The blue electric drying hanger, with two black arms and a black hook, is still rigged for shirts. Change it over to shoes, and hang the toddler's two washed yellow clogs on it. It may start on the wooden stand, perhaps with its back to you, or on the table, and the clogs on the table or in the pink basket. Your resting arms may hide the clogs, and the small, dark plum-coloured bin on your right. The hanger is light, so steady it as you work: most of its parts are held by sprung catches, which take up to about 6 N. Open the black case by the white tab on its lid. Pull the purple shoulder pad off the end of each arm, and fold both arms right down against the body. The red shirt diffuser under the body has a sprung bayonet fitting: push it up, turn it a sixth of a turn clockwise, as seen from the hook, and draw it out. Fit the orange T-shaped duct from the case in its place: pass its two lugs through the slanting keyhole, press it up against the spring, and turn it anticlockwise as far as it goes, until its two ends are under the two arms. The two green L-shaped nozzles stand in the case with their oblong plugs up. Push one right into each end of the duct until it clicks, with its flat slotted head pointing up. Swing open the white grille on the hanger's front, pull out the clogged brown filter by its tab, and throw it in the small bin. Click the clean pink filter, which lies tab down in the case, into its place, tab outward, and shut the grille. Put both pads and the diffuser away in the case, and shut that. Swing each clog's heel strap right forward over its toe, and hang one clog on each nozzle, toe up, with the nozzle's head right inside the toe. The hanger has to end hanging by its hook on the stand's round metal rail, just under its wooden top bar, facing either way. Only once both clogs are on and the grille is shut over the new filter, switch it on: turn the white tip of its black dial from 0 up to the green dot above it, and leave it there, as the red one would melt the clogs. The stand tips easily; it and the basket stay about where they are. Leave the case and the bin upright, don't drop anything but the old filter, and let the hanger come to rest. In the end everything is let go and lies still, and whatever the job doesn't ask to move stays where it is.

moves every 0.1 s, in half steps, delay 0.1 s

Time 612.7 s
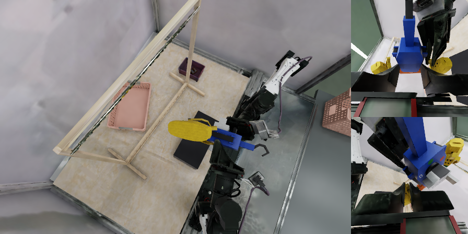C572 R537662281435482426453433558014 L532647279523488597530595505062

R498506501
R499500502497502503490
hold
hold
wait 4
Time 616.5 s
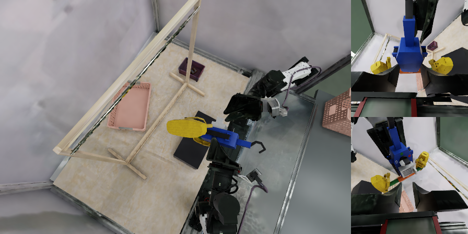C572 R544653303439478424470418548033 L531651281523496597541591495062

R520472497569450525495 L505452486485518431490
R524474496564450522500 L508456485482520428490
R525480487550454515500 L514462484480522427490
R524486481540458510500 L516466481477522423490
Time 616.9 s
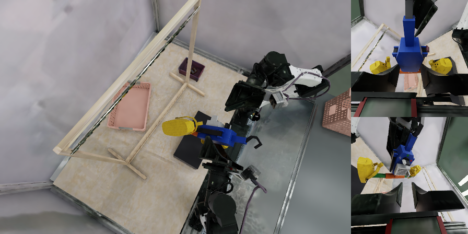C572 R543641307451495413482403516029 L528646281523497597567573486062

R514490474527468501500 L518470476475522424490
R505484472520478497500 L520470474473522422490
R494478469512486491500 L521472471473522424490
R491474465507490488500 L521474471471522425490
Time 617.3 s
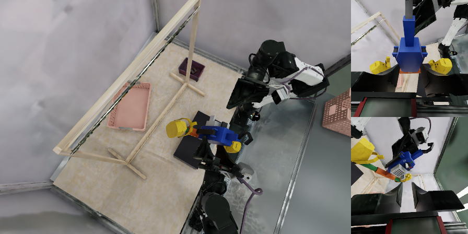C572 R542634305462504408489401501029 L526643279527500596586545476062

R487478468504494484500 L522480473473520431490
R483482476502498485500 L522486475472518437490
R487492483502500485500 L525492477478516450490
R489502489502500485500 L523498479481514460490
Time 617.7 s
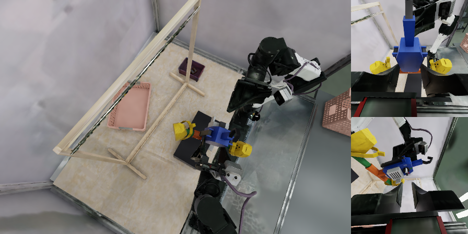C572 R540628300466505406489401499029 L526639277531500595594517469062

R494512493502500483500 L518502483486510471490
R496518495502500483500 L515504486488508478490
R499518496502500485500 L511504489489506484490
R501518496502498485500 L508504492492504486490
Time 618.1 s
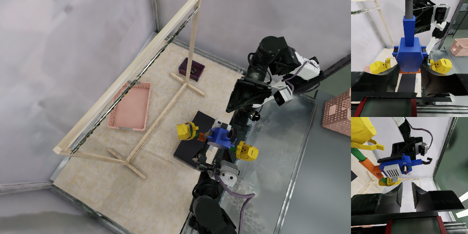C572 R539626299465505407489401499029 L528638276535500594594507465062

R501518496503498487500 L506506492492504488490
R503518495503496487500 L504508493493502489490
R503516495501496487500 L504508493494502491490
R501518496501496487500 L505508495494502491490
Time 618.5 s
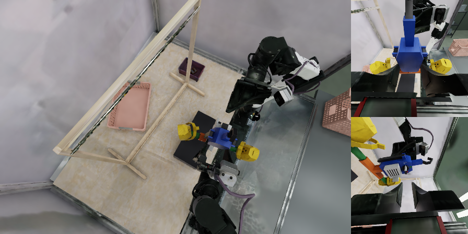C572 R539627299464506407488401499029 L528638276535500594593506465062

R501516496501496489500 L505508495494502491490
R501516496501496489500 L505508495493502489490
R501516496501498489500 L504508493493502489490
R501516496501498489500 L504508493494502491490
R501516496501498489500 L505508495494502491490
R501516496501496489500 L504508493494502491490
R503516495501496489500 L504508493493502489490
R501516496501496489500 L505508495493502489490
R501516496501498489500 L505508495493502489490
R501516496501498489500 L505508495494502491490
R501516496501498489500 L504508493494502491490
R501516496501498489500 L504508493494502491490
R501516498501498489500 L505508495493502489490
R499514498501498489500 L505508495493502489490
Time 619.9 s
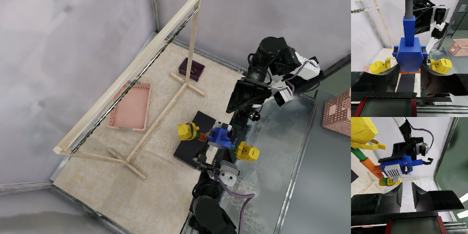C572 R539627299465506406487401498029 L528638276535500594593506465062

R499512498502498491500 L505508495493502489490
R499512498502498491500 L502508493494502491490
R499510498502498491500 L505508495494502491490
R499508498500498494500 L505508495494502491490
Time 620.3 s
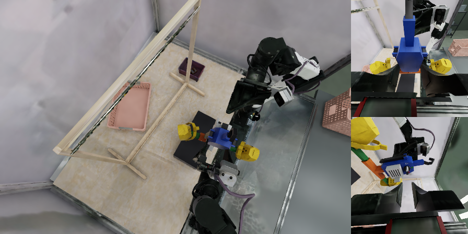C572 R539628299465507407485401498029 L528638276535500594593505465062

R499506498 L503508495494502491490
R499504498 L503508495494502491490
R499504498 L505508495494502491490
R499504498 L503508495494502491490
R499504498 L503506495494502491490
R499504498 L503508495494502493490
R499504498 L503508495494502493490
R500504500 L503506495494502493490
L503506495494502493490
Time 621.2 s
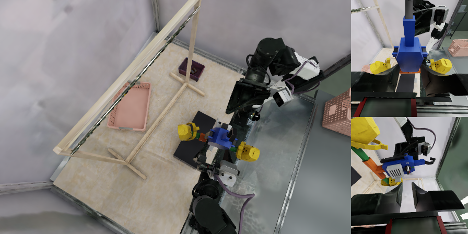C572 R539629299465508407484401498028 L529638276535500594593505465062

L503508495494502493490
L503508495494502493490
L503508495494502493490
L503508495494502493490
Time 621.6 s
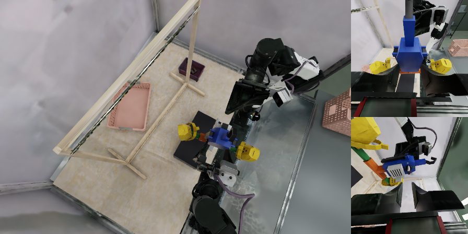C572 R539629299465508407483401498028 L529638276535500594593505465062

L503508495494502493490
L503506495494502493490
L503506495494500493490
L503502497
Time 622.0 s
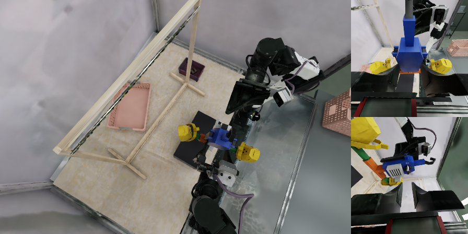C572 R539629299465508407483401498028 L529639275536502593593502464062

hold
hold
L502496499
L502496499
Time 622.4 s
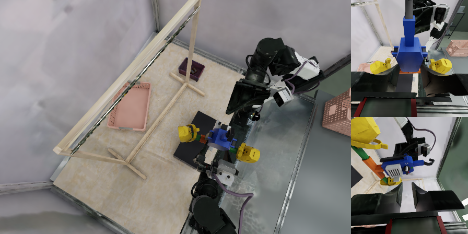C572 R539629299466508406483401498028 L529639275536502593593501464062

L502496499
hold
hold
hold
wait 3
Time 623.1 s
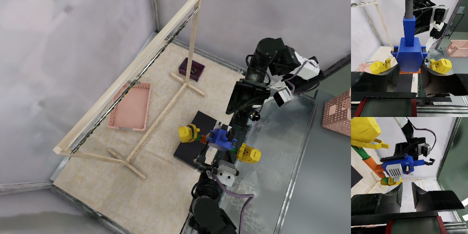C572 R539629299466508406483401498028 L529639275536502593593501464062

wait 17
R496496495500500500494
R494494491500502500494
R488494478500502500495
R483498467
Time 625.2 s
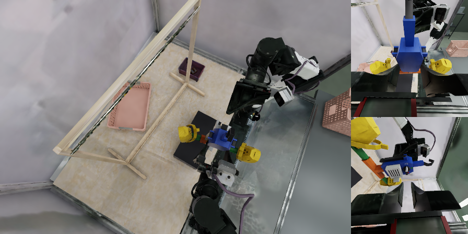C572 R540628297468508406483401498023 L529639275535502594594500465062

R477500461
R472496464498506501500
R471492471499510502500
R475488484497510505500
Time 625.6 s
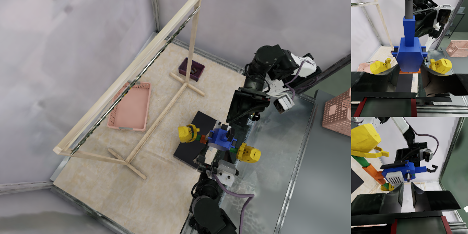C572 R539630291470510405480402496023 L529639275535502594594500465062

R480486487497510505500
R481484491498508507500
R484486486498506507500
R482488486497506505500
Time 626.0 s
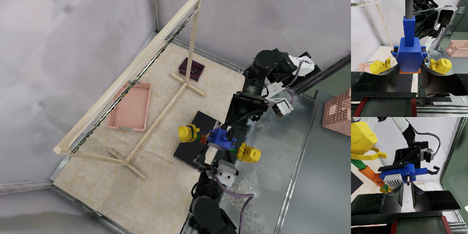C572 R537629288469510405479402497023 L529639275535502594594500465062

R485488490497506505500
R485486492497506505500
R488486495498506507500
R489486497498506507500
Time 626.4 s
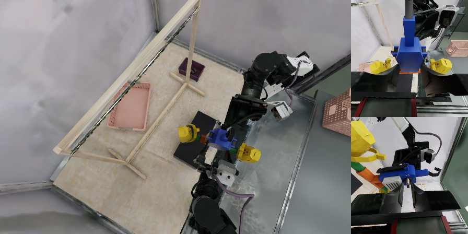C572 R536630286469510406479402497023 L529639275535502594594500465062

R492488500498506507500
R492488500498504507500
R492492500497504505500
R494494502
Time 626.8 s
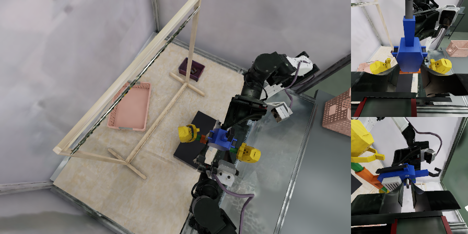C572 R536630286468510406479402497023 L529639275535502594594500465062

R494494502
R494496502
R494496502
R494498502
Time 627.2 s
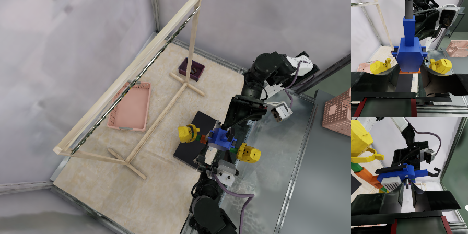C572 R536629286468509406479402497023 L529639275535502594594500465062

R494498502
R494498502
R494498502
R494498502
R496500501
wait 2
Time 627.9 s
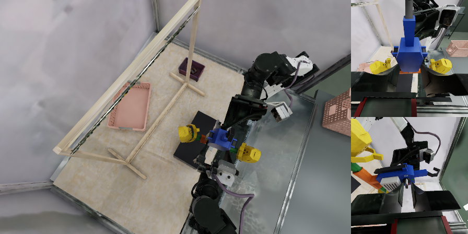C572 R535629286468509406480402498023 L529639275535502594594500465062

hold
hold
hold
R501496502
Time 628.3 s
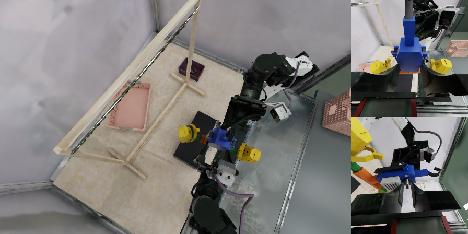C572 R535629286467509406480402498023 L529639275535502594594500465062

R501496502
hold
hold
hold
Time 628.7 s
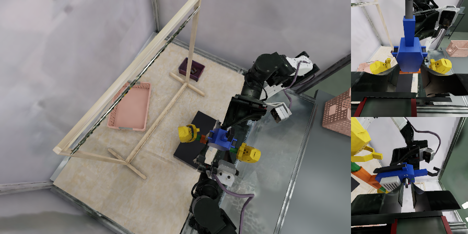C572 R535629286466508406481402498023 L529639275535502594594500465062

hold
R500502500502498499495
R500502500502498499495
R500500500502498499490
R500500500502498499491
R498500501502500499492
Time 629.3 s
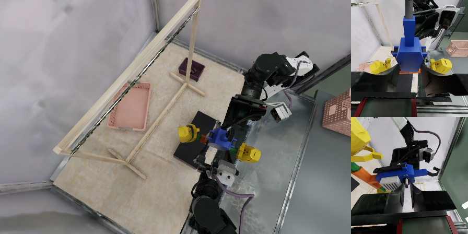C572 R535629286466508406481402498015 L529639275535502594594500465062

R498502501502500499494
R498500501502500499495
R498498501501500502495
R500498500501498502495
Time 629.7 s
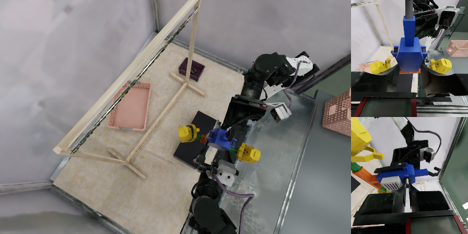C572 R535629286466509406481402498008 L529639275535502594594500465062

R500498500501498502495
R498496501499500496505
R496492501495502491500
R496494501491502474500
R498494501484502457500
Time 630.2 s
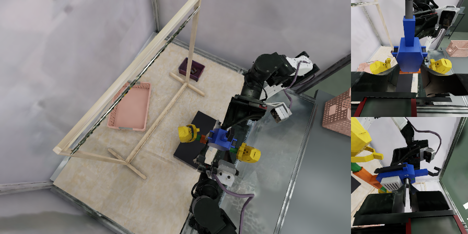C572 R535629286466509406478403499008 L529639275535502594594500465062

R498494501477504438500
R498496499474504426500
R498496499470506419500
R498496499468506413500
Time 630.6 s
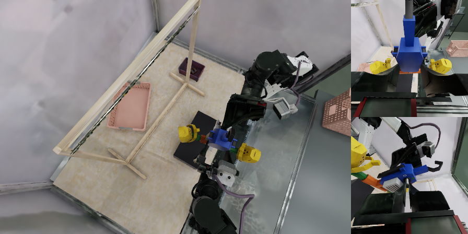C572 R535629286466508406454412509008 L529639275535502594594501465062

R498498499468506411500
R498498499467506409500
R498500501465506410500
R498500501465506410500
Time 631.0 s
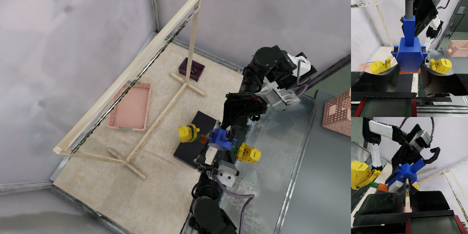C572 R535627286465508407422443525008 L529639275535502594594501465062

R498500501465506410500
R498500501467504409500
R498498499471504423500
R499498498476502436500
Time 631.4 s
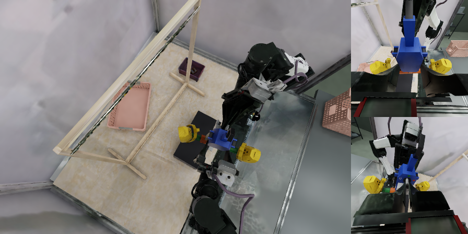C572 R534627286464507407408478534008 L529639275535502594594500465062

R499500498485500459500
R499498498491498474500
R500498500496498486500
R500498500498496492500
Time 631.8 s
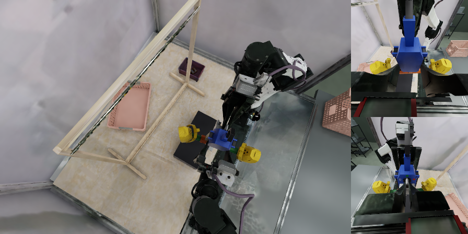C572 R534627286463507407407499537008 L529639275535502593594500465062

R499500498
R498500499499498498500
hold
hold
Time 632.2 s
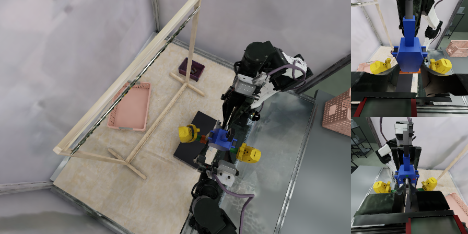C572 R534627286463507407407501537008 L529639275535502593594500465062

hold
hold
hold
hold
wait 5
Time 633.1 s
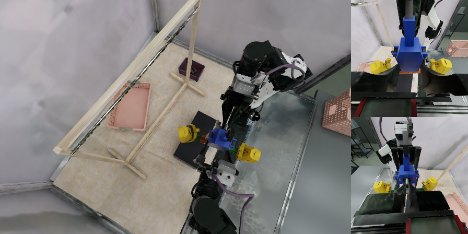C572 R534627286464507407407502536008 L529639275535502594594500465062

hold
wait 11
R500500500500500500490
hold
hold
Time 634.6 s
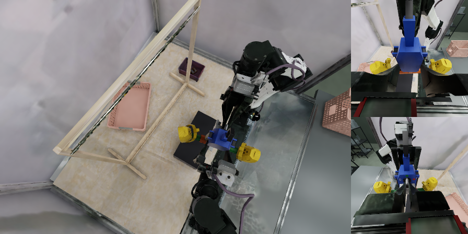C572 R534627286464507407407502536008 L529639275535502594594500465062

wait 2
R500500500500500500521
R500500500500500500521
R500500500500500500519
R504496501
R509494502
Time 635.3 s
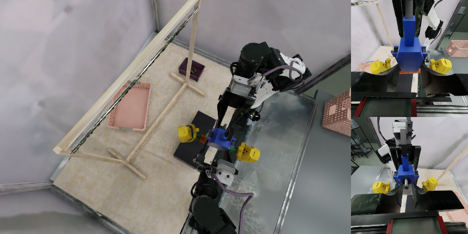C572 R533628286464508407407503536028 L528639275535502594594500465062

R509494504
R507494504
R511492509
R514490515501498504500
R525486532
R533484547
R533490545
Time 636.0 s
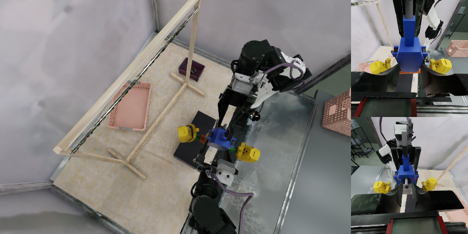C572 R533627288464507407407502536028 L528639275535502594594500465062

R540496541
R544496534
R544494534
R541494528
